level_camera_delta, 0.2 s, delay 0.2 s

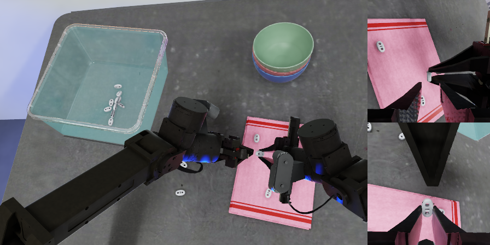R 63 737 310, -60 64 48, 20 -47 86, 11. L 22 710 308, 76 63 17, 62 -62 -49, 19. Camera 844, -13 87 48, 99 15 0

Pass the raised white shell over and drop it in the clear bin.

R498494502502500501489 L500500500500500500499
